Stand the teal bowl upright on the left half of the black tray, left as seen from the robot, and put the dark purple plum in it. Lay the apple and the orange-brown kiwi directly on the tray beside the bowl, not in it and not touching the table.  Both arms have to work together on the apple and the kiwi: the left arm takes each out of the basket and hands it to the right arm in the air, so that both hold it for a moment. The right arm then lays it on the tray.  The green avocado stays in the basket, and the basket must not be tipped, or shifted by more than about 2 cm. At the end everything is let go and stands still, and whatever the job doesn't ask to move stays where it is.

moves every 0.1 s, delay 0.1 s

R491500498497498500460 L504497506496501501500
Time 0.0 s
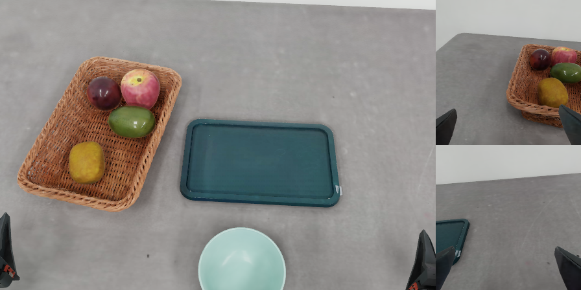C558 R574622291507524597599510490091 L419622298501522598600492500091

R481499497493496500460 L508494512493503501500
R462497493486492499469 L517483527487506503500
R447496489480489499488 L525475539482509505500
R438498487476488499500 L531472547478510506500
R437501487473488499500 L531476547475510506500
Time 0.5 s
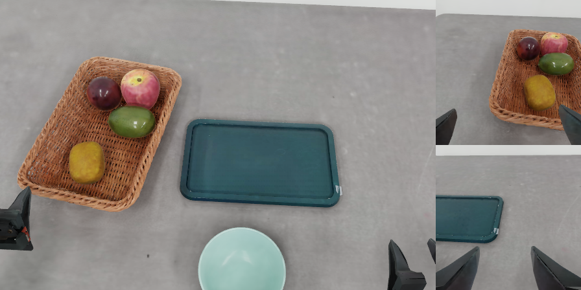C558 R555621288491544589600507506046 L427616309509543590600496492091

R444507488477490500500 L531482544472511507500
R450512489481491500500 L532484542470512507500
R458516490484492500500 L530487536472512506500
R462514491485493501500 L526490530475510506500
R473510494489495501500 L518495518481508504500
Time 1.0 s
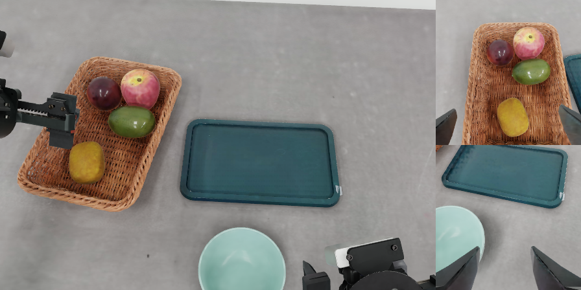C558 R530626284478571567597510522046 L442604331515576563597500477091

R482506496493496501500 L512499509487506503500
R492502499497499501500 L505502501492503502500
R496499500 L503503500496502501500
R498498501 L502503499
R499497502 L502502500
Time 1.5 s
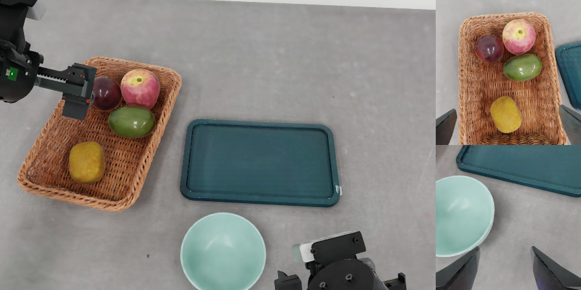C558 R524629283475577559596512525046 L446603335515585551596500472091

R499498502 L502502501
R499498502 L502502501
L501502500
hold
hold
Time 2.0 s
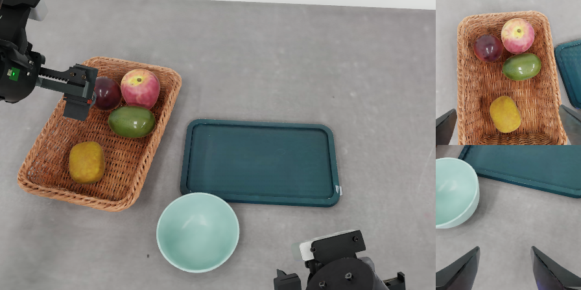C558 R524628283474576559596513525046 L446603335515585550596500471091

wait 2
R495501505497499500500 L500503503499496499493
R490502510495499500500 L500506506498492497493
R478504520489498500500 L498511513496482493500
R469506528485497499500 L496515519495473490500
R465511532482496499500 L494518523494467488500
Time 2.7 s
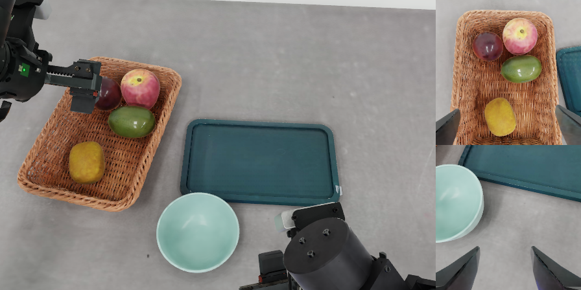C558 R518629290474582552596516522046 L447607338514587548598494483084

R465515531481495499500 L494519524493465487500
R475525522487496499500 L494519524493464486500
R484533513494497499500 L494520523493464486500
R491531507 L493520523492464487500
R493523507 L493520522492464487500
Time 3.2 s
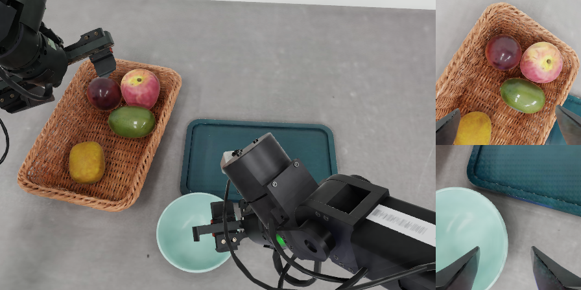C558 R506639303473590534595521522046 L446616349509590542590475535084

R496515504 L493521521492464487500
R498511502 L494521521492465487500
R499507499 L495520519492468488500
R501505498 L495519515492471489500
R501505497 L496514510494478493500
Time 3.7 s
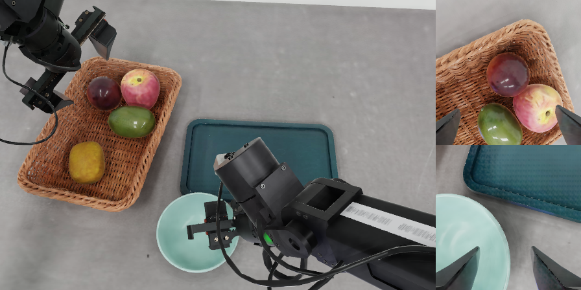C558 R504643305472589535595521522046 L445625360507594534555467577084

R501505497 L496509506496485495500
R501505497 L497505502497492498500
R501504497 L497503500498496500500
R501503498 L496503498
R501502498 L496503499
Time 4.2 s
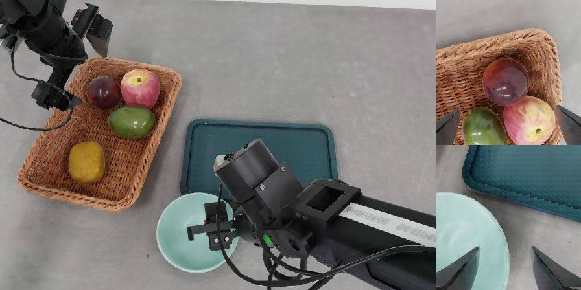C558 R504644305472590535595521523046 L445628362508595531540468586084

R501502498 L497503499
L496503499
L496502499
L497501500
L498501500
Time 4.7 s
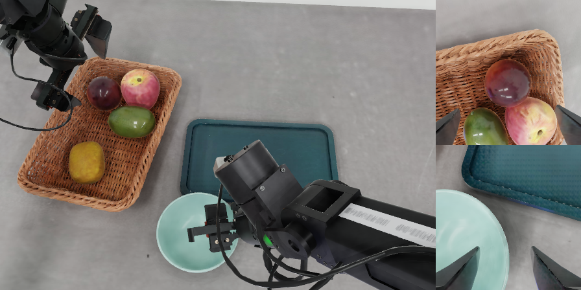C558 R504644304472590534595521523046 L445628362507595531539469587084

hold
hold
hold
R500500500500500500460 L501505502
R500500500500500500460 L502510503
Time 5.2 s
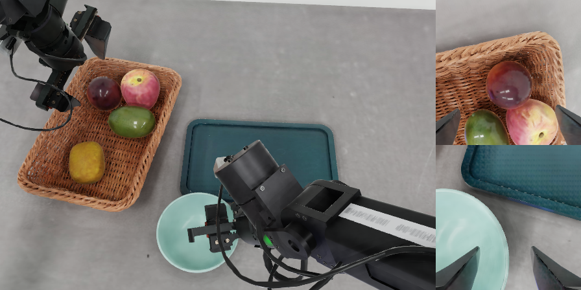C558 R504644304472590534595521523039 L445628362506595530539470587084

R500500500500500500469 L504522507
R500500500500500500490 L506532511
L507532511
L505527510
R500494500 L504519509
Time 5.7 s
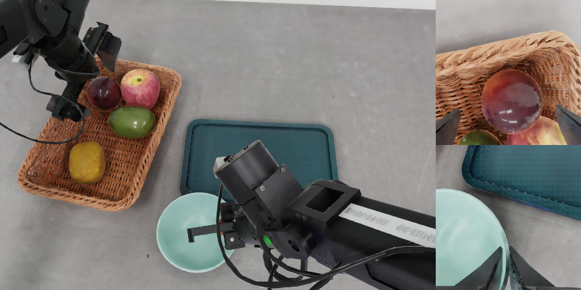C558 R504644304472590534595521523005 L446640365506595530539470587084

R500488500 L502517507
R501475504 L502512504
R501462511 L502508503
R505464533 L501504502
R510475549 L501502501
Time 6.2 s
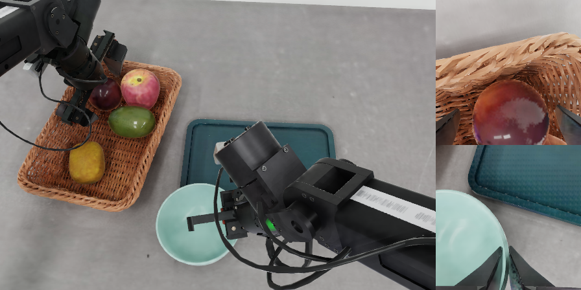C558 R505636307473590533595520523005 L447646368506595530539470587084

R514489560
R513494561
R511498560
R510501559
R506516537
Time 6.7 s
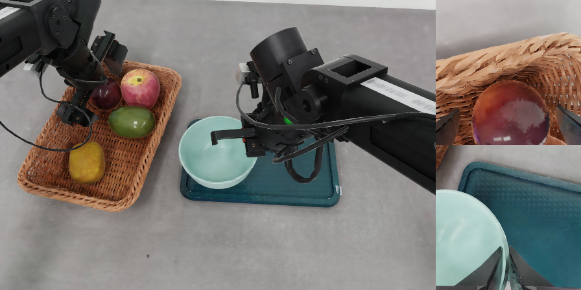C558 R513632335474590534596520522005 L447646368506595530539470587084

R501529517
R497525505
R494515504502499502496
R496503506503500503496
R497502505
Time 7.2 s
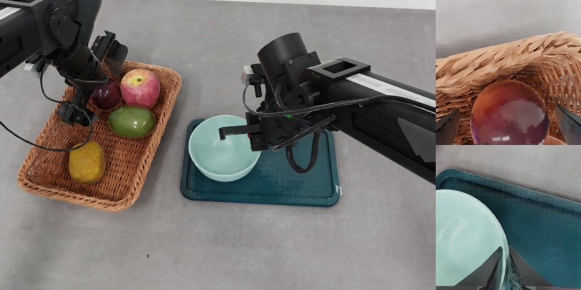C558 R515642341474591532595520523005 L447646368506595531539469587084

R498501503
R499501502
R499501502
hold
hold
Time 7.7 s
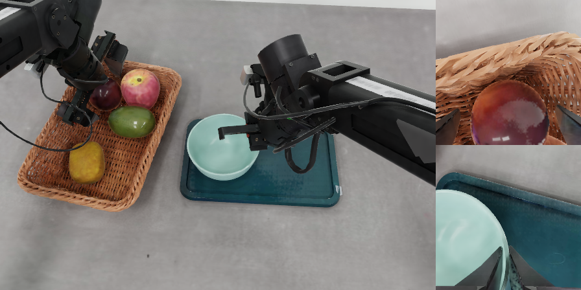C558 R514643341472590533595521523005 L447646368506595531539469587084

hold
hold
hold
hold
hold
R501500500500500499536 L500500500500500500460
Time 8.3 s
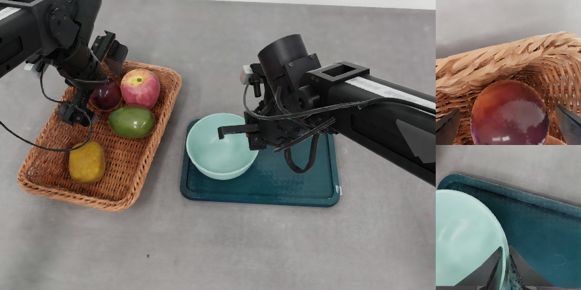C558 R514643342472590534595521523005 L447646368506595531539469587084

R501500500500500499536 L500500499500500500460
R502493497500500500527 L500500500500500500460
R503487495500500500507 L500500500500500500460
R511474488501498500500 L500500499500500500460
R518464483502497500500 L500500499500500500460
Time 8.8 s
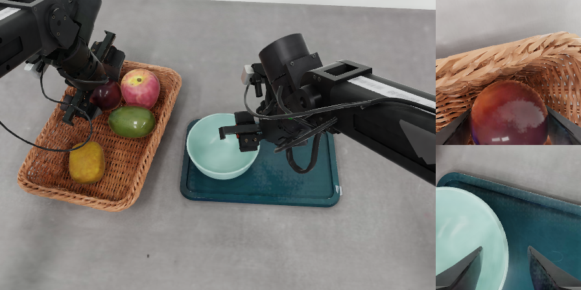C558 R515641340473590534595520523040 L447646368506595531539469587061

R532459475509488500500 L499495497
R542461469514479500500 L497490495
R547461469518473500500 L496476490500503501490
R545460471520472500500 L496463488502505501490
R539464472519473500500 L506451488504518504490
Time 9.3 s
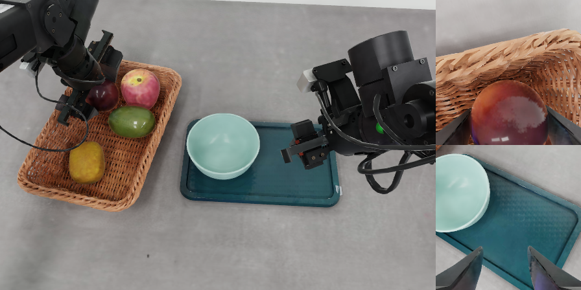C558 R533624327465584541587514547040 L446642365506595530541470586061

R534468474517475500500 L517448488505530507490
R522478479511481500500 L532457485505538509490
R513485484507487500500 L540465483505540509490
R503492490503492501500 L547479480505540509490
R499495494502496501500 L550486479506540509490
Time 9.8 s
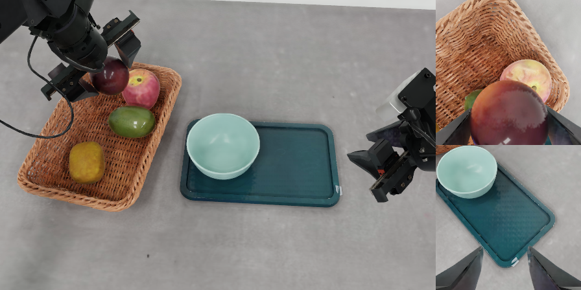C558 R546613319455576546572501570040 L458624358510594533579472555061

R497496497501497502500 L553489478507540509490
R497495498 L553490480507539509490
R497495498 L553490480507539509490
R497495498 L553490480507539509490
R498496498 L552494479507539509490
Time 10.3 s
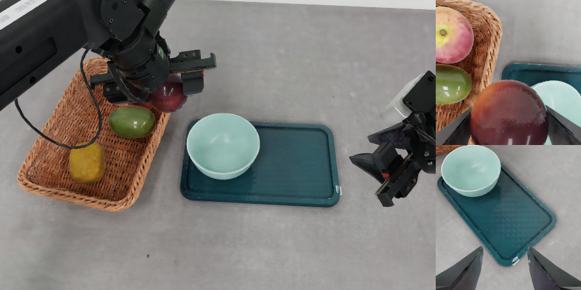C558 R546613318453576545570501571040 L482620346518593531598483495061

R499497499 L551495479507538509490
R499498500 L538504486506534508490
L526513491505531507490
L511516498504522505490
L505513501503515502490
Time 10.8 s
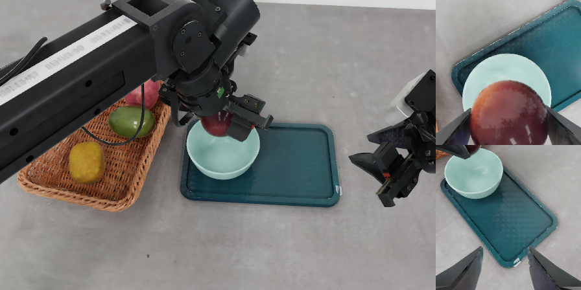C558 R546612318452575545570501572040 L500624337521594528583498444061

L504504502502508499490
L504497503502503498490
L504494503501501497490
L503495502501501497490
L504495502501501497490
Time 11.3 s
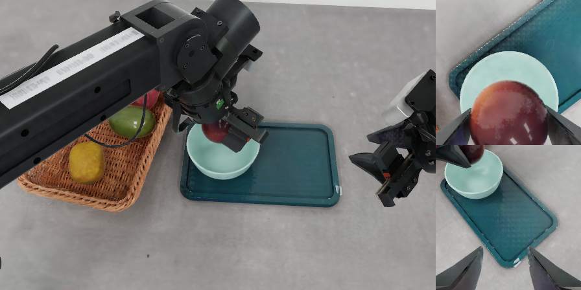C558 R546612318452575545569501572040 L500627337521594527577502436061

L503495501
L503495501
L502496501
hold
hold
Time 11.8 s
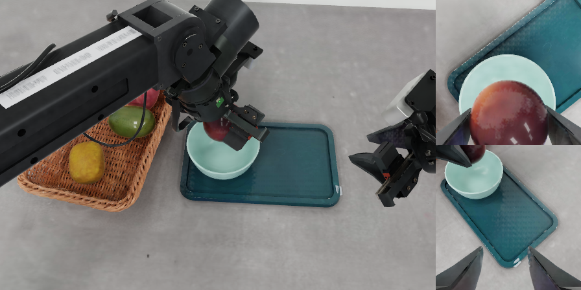C558 R546612318452575545569501572040 L501626337523593528577500436061

hold
L500506500
L500513501
L500530501
L501542501
L501538501
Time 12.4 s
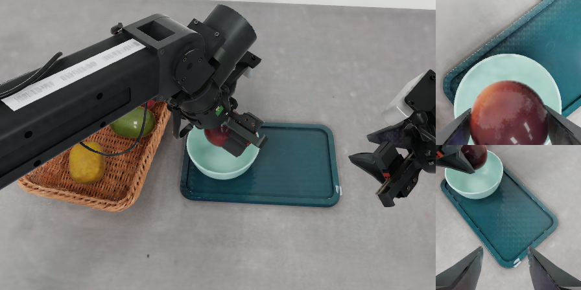C558 R546612318452575545569501572040 L501633337523593528577500436061

L501527502
L501516501
L500512500
L500508500
L500507499
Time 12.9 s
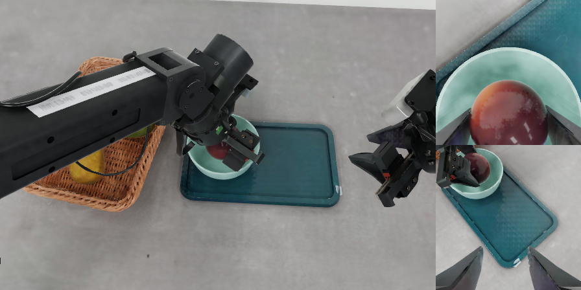C558 R546612318452575545569501572040 L501641338524593529577500436061

L499505499
L499505499
L499505498
L499505498
L499504499
L500502499
hold
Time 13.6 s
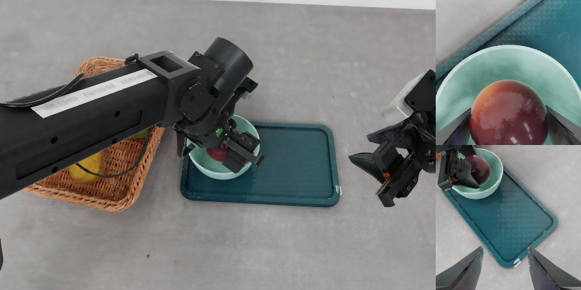C558 R546612318452575545569501572040 L501643338524593528577500436061

hold
hold
L500500500499500501514
L500500500499500501511
L500494499500500500509
L499488499
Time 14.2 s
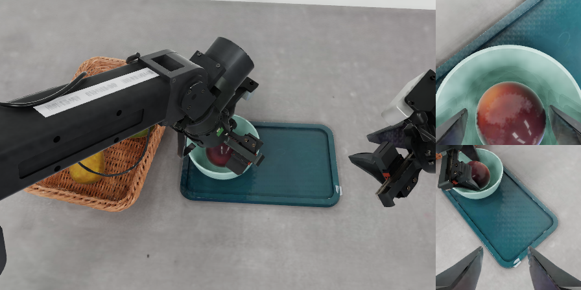C558 R546612318452575545569501572040 L501643338523593527577500436071

L499473498
L498460497
L496448497499492496500
L494442497496483494500
L477461508494475491500
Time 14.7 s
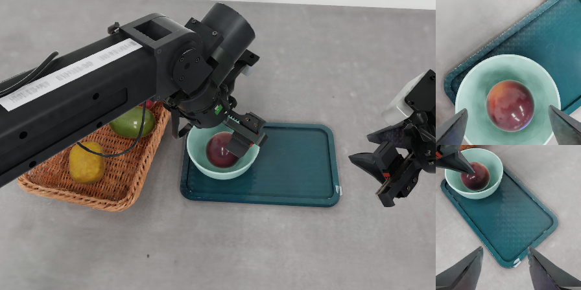C558 R546612318452575545569501572040 L501627338525592529580498440071

L459483518492471490500
L445505528491469491500
L444510532493471490500
L447511532494472489500
L449509534495473489500
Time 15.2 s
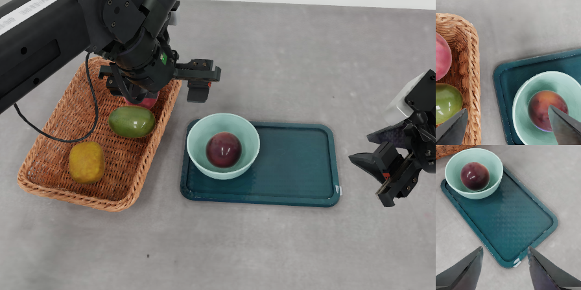C558 R546612318452575545569501572040 L481622349524592530596481481071

L453509531496475491500
L458511527496478492500
L473506519497485493500
L482503514498490495500
L494501506499495498500
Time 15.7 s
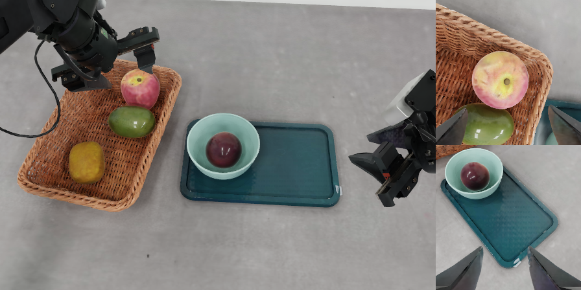C558 R546612318452575545569501572040 L461627362525591532594469515071

L498500502
hold
hold
hold
hold
L501508501500500500519
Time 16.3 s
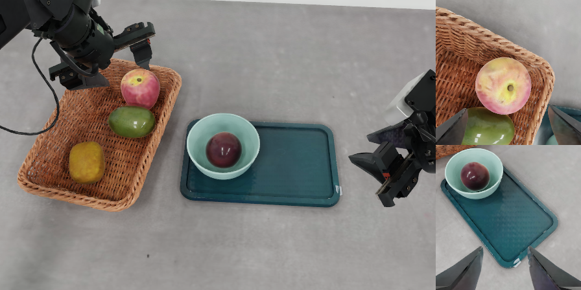C558 R546612318452575545569501572040 L461627363525591533593468518071

L502514504500500500519
L505529508500500500511
L508538512
L508535512
L506525510
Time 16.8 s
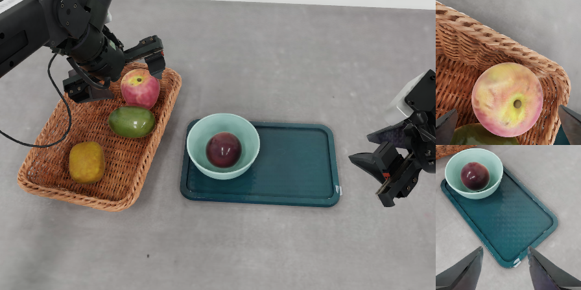C558 R546612318452575545569501572040 L463638366525591531593468518090

L503514508
L502509506
L500505503
L500501502
L499500502
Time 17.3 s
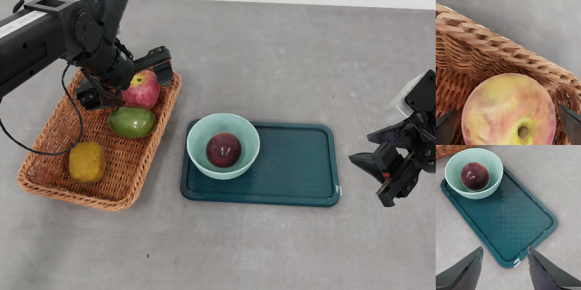C558 R546612318452575545569501572040 L465644368526591532593467518090

L499500502
L499500502
hold
hold
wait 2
R495498498501497503540 L500500500500500500460
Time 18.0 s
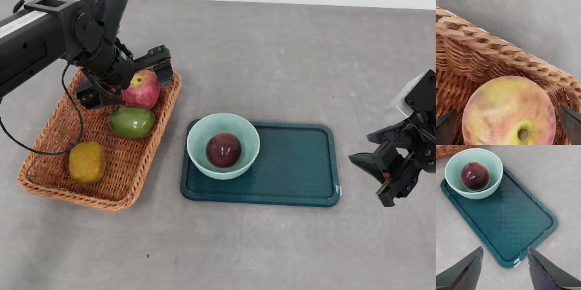C558 R546612318452575545569501572040 L464644368525591532593468518090

R489496496503495506540 L500500500500500500460
R476492491507488513537 L500500500500500500460
R466489488510483518517 L500499500500500500460
R458486485513478523507 L500500500500500500460
R456484485514477524500 L500500500500500500460
